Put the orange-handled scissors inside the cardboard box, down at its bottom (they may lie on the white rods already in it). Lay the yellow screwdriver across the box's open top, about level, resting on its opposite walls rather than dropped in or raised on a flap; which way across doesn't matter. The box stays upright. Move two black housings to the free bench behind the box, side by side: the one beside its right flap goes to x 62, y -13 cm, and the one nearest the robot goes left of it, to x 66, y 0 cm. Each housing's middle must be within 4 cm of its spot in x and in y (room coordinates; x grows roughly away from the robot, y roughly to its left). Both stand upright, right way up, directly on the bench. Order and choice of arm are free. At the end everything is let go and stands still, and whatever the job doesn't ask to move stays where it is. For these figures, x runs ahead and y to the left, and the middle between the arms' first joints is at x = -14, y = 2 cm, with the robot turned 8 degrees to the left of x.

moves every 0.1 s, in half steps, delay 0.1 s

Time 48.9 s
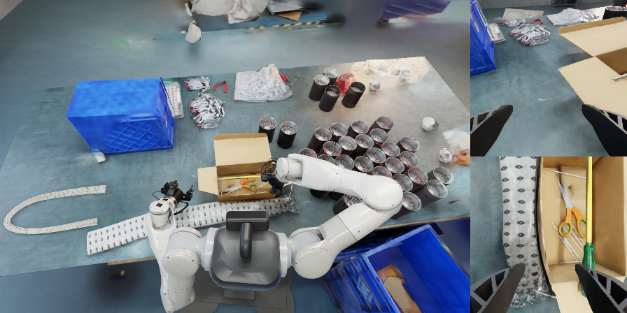C560 R543772368478597512491486599060e614677318 L437783375522556580596502472083e446774254

done
